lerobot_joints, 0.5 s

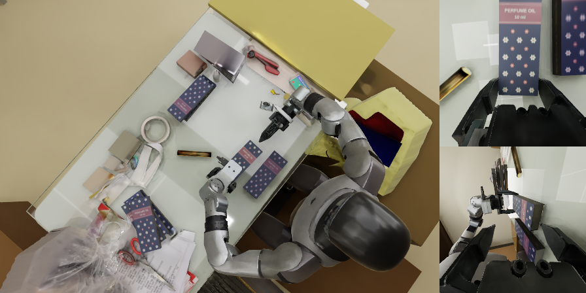R joints -48 -37 55 65 71 55 81, 246 -104 59, 9 96 -25, -3 -24 -97, 78. L joints -57 46 -70 11 -18 24 -50, 262 63 16, -5 -42 -90, -100 10 1, 61. Camera 239 115 1131, 9 -10 -99, -78 -63 -1
{"right_j1.pos": -47.9, "right_j2.pos": -36.9, "right_j3.pos": 55.0, "right_j4.pos": 65.3, "right_j5.pos": 70.9, "right_j6.pos": 55.1, "right_j7.pos": 81.5, "right_grip.pos": 96, "left_j1.pos": -56.7, "left_j2.pos": 46.0, "left_j3.pos": -70.3, "left_j4.pos": 10.9, "left_j5.pos": -18.3, "left_j6.pos": 24.0, "left_j7.pos": -49.7, "left_grip.pos": 75}

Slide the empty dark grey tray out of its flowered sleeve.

{"right_j1.pos": -48.0, "right_j2.pos": -36.9, "right_j3.pos": 55.1, "right_j4.pos": 65.3, "right_j5.pos": 70.9, "right_j6.pos": 55.1, "right_j7.pos": 81.5, "right_grip.pos": 98, "left_j1.pos": -56.8, "left_j2.pos": 46.1, "left_j3.pos": -70.2, "left_j4.pos": 10.8, "left_j5.pos": -18.3, "left_j6.pos": 24.4, "left_j7.pos": -49.2, "left_grip.pos": 71}
